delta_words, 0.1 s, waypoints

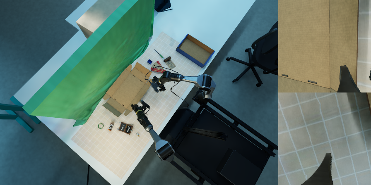R 154 1101 287, -20 98 -9, -59 -5 80, 72. L -18 1121 115, -22 85 47, 71 47 -52, 31. Camera 1218, 0 98 21, 100 0 0

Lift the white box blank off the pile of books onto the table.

R left 26 up 6 near 19 ccw 4 tipleft 2 open 1 L down 1 away 1 tipaway 0 open 1
